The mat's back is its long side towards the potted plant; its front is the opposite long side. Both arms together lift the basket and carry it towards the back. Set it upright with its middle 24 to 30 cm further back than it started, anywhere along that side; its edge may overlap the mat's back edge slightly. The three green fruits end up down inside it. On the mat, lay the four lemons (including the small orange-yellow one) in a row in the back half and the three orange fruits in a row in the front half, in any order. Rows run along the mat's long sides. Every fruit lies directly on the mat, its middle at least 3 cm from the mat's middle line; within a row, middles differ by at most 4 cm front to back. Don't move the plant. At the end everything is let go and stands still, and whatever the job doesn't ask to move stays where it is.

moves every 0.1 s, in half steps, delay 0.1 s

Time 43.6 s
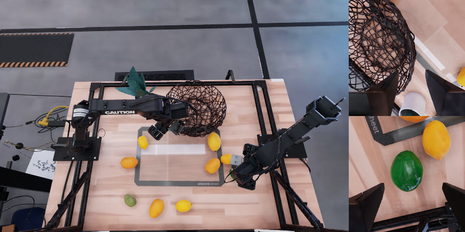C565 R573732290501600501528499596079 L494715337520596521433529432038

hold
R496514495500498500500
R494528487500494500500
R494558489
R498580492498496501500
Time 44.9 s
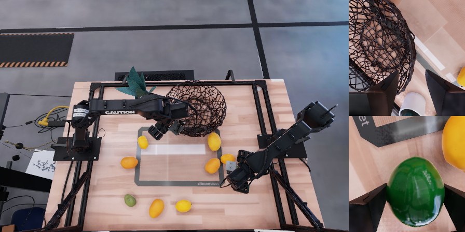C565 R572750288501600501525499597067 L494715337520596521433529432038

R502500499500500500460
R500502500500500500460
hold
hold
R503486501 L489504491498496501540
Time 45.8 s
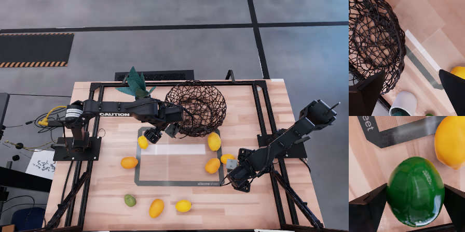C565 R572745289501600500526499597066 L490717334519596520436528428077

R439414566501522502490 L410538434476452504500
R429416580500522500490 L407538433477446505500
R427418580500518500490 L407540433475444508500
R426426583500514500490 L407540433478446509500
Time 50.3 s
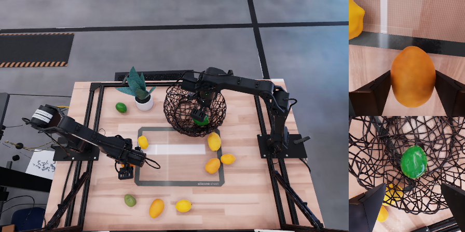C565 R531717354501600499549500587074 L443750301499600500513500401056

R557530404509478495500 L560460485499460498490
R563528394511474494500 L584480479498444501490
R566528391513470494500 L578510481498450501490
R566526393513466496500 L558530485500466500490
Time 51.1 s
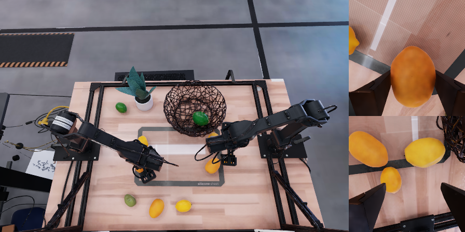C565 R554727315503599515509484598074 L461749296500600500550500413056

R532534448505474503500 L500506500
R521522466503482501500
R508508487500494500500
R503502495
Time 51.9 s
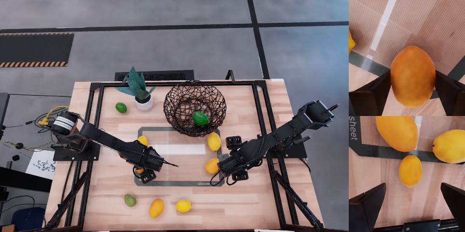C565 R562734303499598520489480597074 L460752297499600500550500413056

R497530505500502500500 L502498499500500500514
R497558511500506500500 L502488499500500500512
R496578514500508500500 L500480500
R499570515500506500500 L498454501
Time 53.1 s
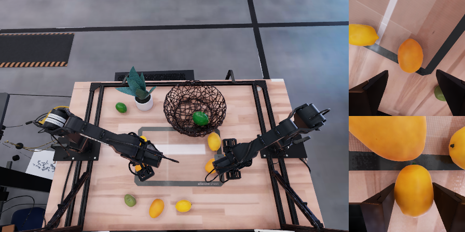C565 R561752306500598519495481598047 L461730296499600500550500413069

R500500500500500500460
hold
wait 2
R501484497 L495502491499506498500
R501468496500498500490 L492502482499512498500
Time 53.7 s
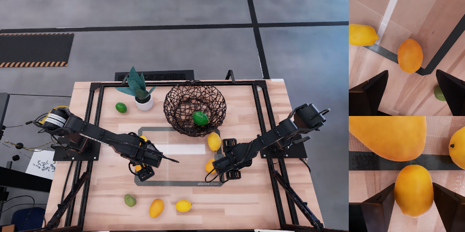C565 R561752306500598519495481598046 L461730296500600500550500413069

R481440493498490501490 L481506466500530494500
R465420495497486499490 L475508454499546490500
R425414495496472499490 L469512443500558485500
R398420497496464499490 L470512440499564484500
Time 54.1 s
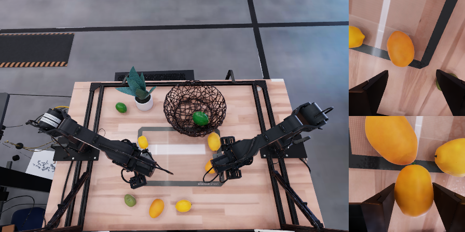C565 R556740305499598518487482597046 L457731289504600498528497404069

R380436501496452501490 L471510442498566482500
R380448505498448501490 L471510442500568479500
R378472518498444501490 L468510441500566479500
R376484531499444503490 L468510441500566479500
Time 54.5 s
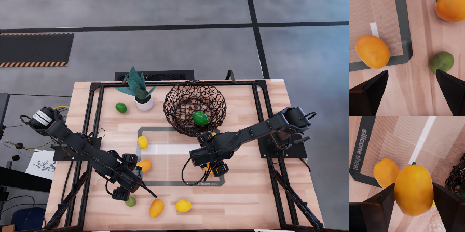C565 R535729304495599515460485590046 L452733278514599493487495401069

R380508551501446504490 L471508442500560481500
R384520564504450505490 L470510445501554483500
R393542572506454504490 L478508459499536490500
R399554572506456504490 L485506471500522494500
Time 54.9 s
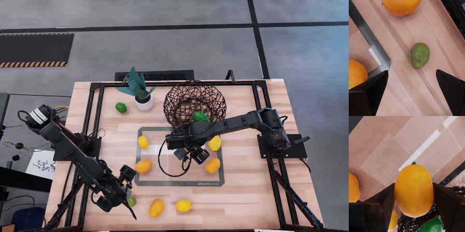C565 R511730314489599511430485570046 L446735266522596485446499416069

R419570562506466504490 L494502487501510497500
R435574546504476505490 L496502495
R462564525503490501490
R484548509
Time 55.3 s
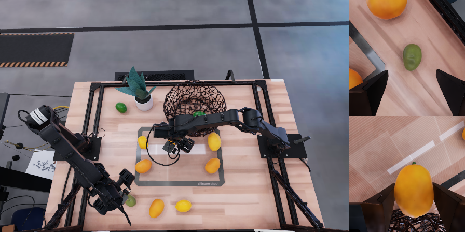C565 R494745326484598510415481550046 L444736263523596482438500421069

R494530502
R498520501
R498506501
R500502500
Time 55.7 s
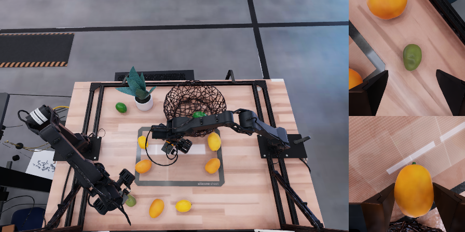C565 R493751327485598510415482549046 L444736263523596482438500421069

hold
hold
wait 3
R500498500501500502516 L505514496500504500500
R500500500500500500516 L508530491500508500500
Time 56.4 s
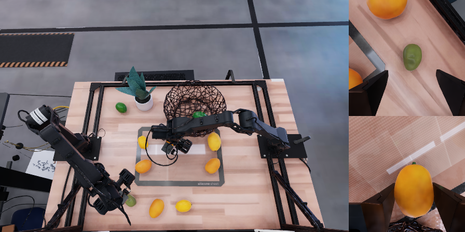C565 R493751327485598510415482549046 L444736263523596482438500422069

R502490499500500500514 L514560485500516500500
R504478499 L519580479500522500500
R509454495 L517570482500516500500
R512434492 L513550487
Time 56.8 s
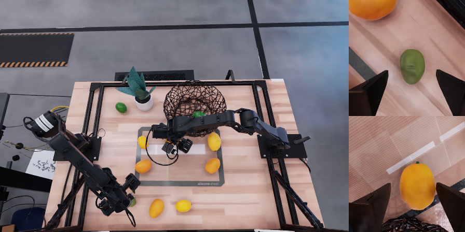C565 R493748327484598510415481549061 L447748260521596480430500429069

R512420492 L506528494
R513420494 L503518497
R510442497 L501508497500500500460
R504462499 L500504500500500500460
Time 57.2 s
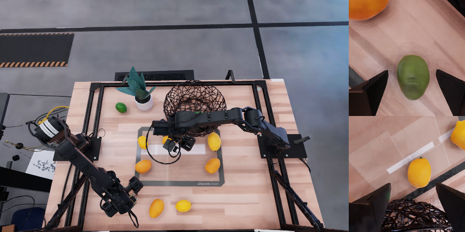C565 R495733325484598510415481549061 L448754259520596480429500430063

R501486497 L500502500500500500460
R500496500 L500502500500500500461
L498502501500500500463
L500500500500500500464
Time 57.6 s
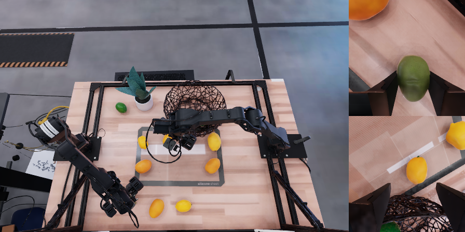C565 R495730325484598510415481549061 L448754258521596479429500430036

L498502501500500500464
L501500502500500500465
L498502501
hold
R512492498 L499484503
R522484497499502503500 L496470506
R547470497496506506500 L507442521500494500490
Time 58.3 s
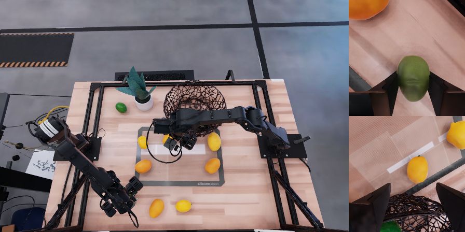C565 R497729325484598510415481549061 L448753259520596480429500430035

R570458496492508509500 L517426534499488498490
R599466495489514512500 L544422566499478498490
R616476494488516514500 L566428588500470500490
R623490492487518517500 L578430599500464500490
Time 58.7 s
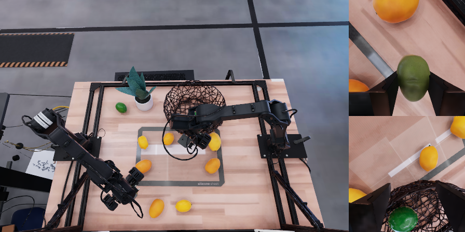C565 R513722324478597506420478556061 L454739268522596482437500422035

R623498492487518517500 L578432599500466500490
R611506494487514513500 L578436599499468498490
R599512495488510510500 L579436601499470498490
R568510495494506506500 L579442603500472500490
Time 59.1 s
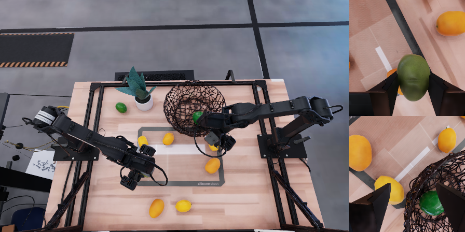C565 R536721323468595501430476567061 L469726288526596488457500410035

R543508497 L582446604500474500490
R518500498 L584460605500476500490
R506500500 L585472609501478497490
L584484612501480497490
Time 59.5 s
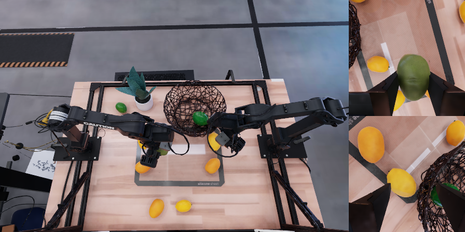C565 R544722322466594499431476569061 L486718309527596493474500403035

L583492614500482500490
L572502620500482500490
L563508625499482498490
L547534626499484498490
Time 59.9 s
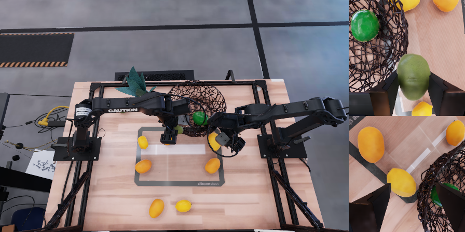C565 R544722322466594499431476569061 L501718333528596497487500401035

L535554621499484498490
L525582610502486499490
L520594596502488499490
L517600572500494500490
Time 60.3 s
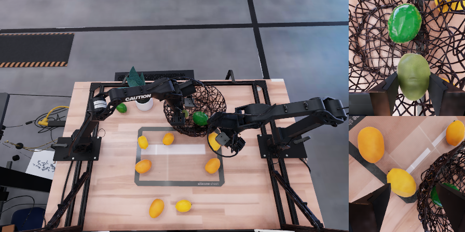C565 R544722322466594499431476569061 L508731356528596500498500400035

L516596556500496500490
L515572529
L513550508
L508528499
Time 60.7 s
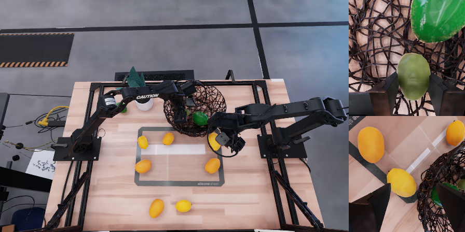C565 R544722322466594499431476569061 L510748365528596500501500400035

L504516501
L501504502
hold
hold
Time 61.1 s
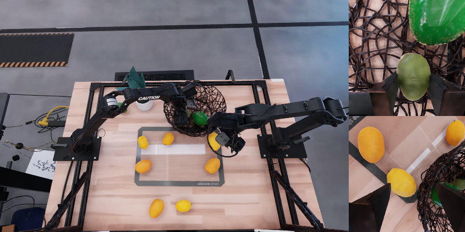C565 R544722322466594499431476569061 L511751365528596500500500400035

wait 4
L500500500500500500521
L500500500500500500521
L496484499500500500519
L492468501
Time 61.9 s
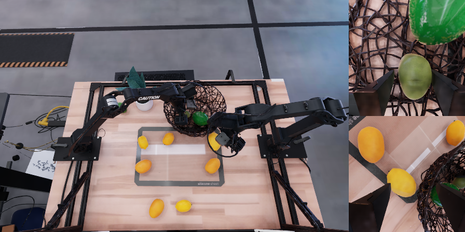C565 R544722322466594499431476569061 L511751365528596500500500400053

L484428501501496491500
L477396501503492482500
L485376499507490464520
L494370500513490448520
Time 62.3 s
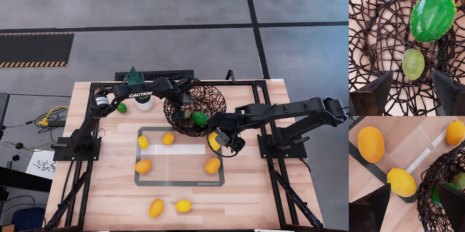C565 R544722322466594499431476569061 L507736365536593503504502400059

L496364501507488456512
L493360498497486472500
L475364493485484492500
L459378490480484502500
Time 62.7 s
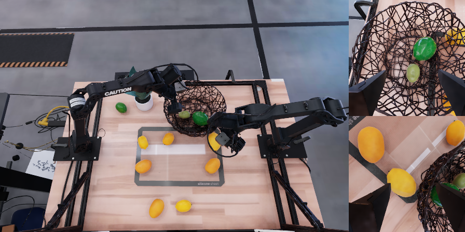C565 R544722322466594499431476569061 L507712365557582510512503401074

L420414486475478508500
L389452481474474510500
L372482480472470511500
L367496478472468511500
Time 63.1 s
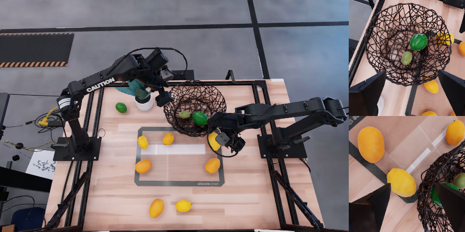C565 R544722322466594499431476569061 L490693362552585504530487406074

L364502476472464511500
L365502478470460512500
L367502479470454510500
L370504481471452507500
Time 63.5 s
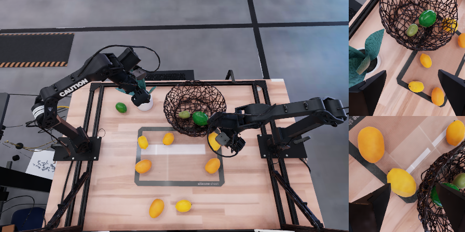C565 R544722322466594499431476569061 L463693358544590500555473421074

L377502495473446507500
L382502506475440506500
L401502532476436504500
L417500554477432501500
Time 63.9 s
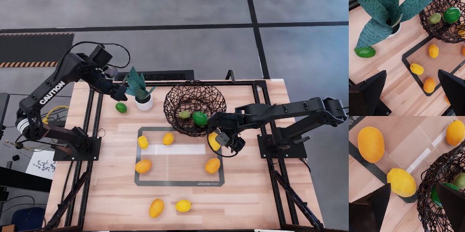C565 R544722322466594499431476569061 L438693358540592500581464454074

L430502577477434499500
L437504592477434499500
L446526595478442497500
L451544589480448496500
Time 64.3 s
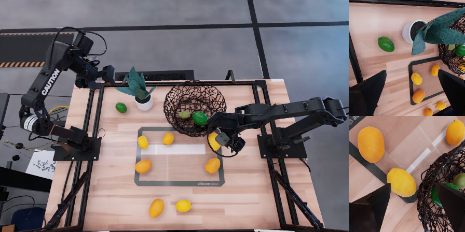C565 R544722322466594499431476569061 L424694374539592504592461502074

L468582563470460497500
L482610537462470500500
L494616513446480503500
L497606503435484506500
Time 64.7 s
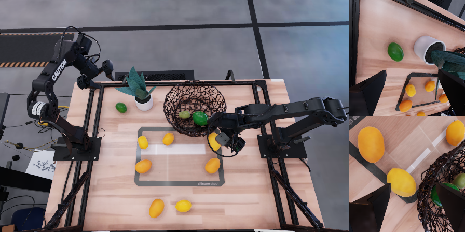C565 R544722322466594499431476569061 L418712384540591493587465534074

L499598498435486508500
L500596500444488508500
L501574502466492505500
L500550500482496504500
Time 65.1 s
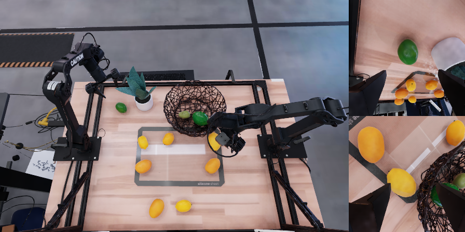C565 R544722322466594500431476569061 L418732384537584460585487552074

L501522502
L502506499
hold
hold
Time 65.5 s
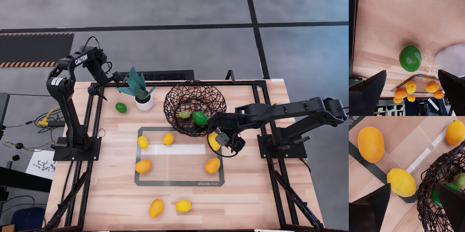C565 R544722322466594500431476569061 L418736384537582456584491553074

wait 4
L504508492504498499500
L508514485508496499500
L517532469517490501500
L526544462527482500500
L530554463523490499500
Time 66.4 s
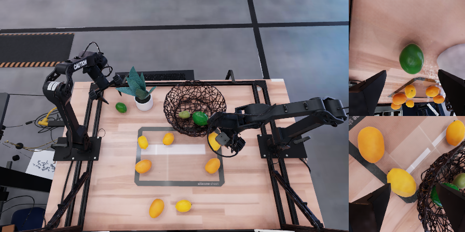C565 R544722322466594500431476569061 L420740379538586465581486556074

L529558474514500498500
L522546483504506499500
L514532491502506499500
L509518495
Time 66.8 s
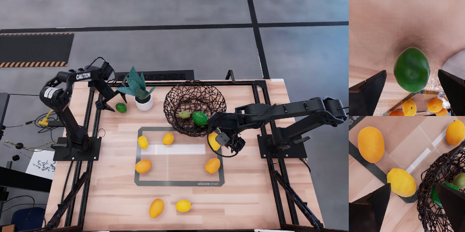C565 R544722322466594500431476569061 L425750375539588474581480555074

L504512494
L503506497500502500460
L502504499500502500460
L500502500500500500460
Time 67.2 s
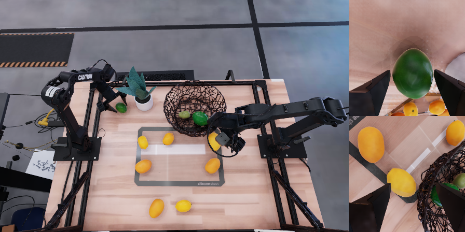C565 R544722322466594500431476569061 L426752374539588474582480555063

L500500500500500500460
L499502498500500500460
L499502498500500500460
hold
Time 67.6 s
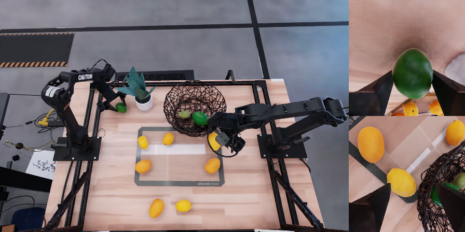C565 R544722322466594500431476569061 L426752374539588474582480554051

hold
hold
R490502488499498503519 L495486504500496500490
R481506479499494503519 L488472508500494500490
R454510450495486504511 L473436519504486499490
